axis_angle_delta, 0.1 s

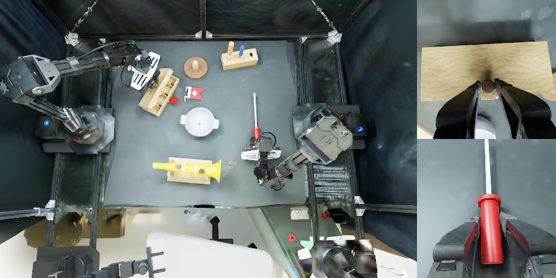R -27 -220 14, 89 2 -45, 2 -100 0, 22. L 165 196 97, -2 -5 -100, 88 -47 1, 16. Camera -266 -8 1058, 21 -1 -98, -1 -100 1

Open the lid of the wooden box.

right position: 0.0 0.0 0.0; gripper: 0.0
left position: 0.6 1.0 0.1; rotation: -0.88 0.48 0.05 11.5; gripper: 0.0
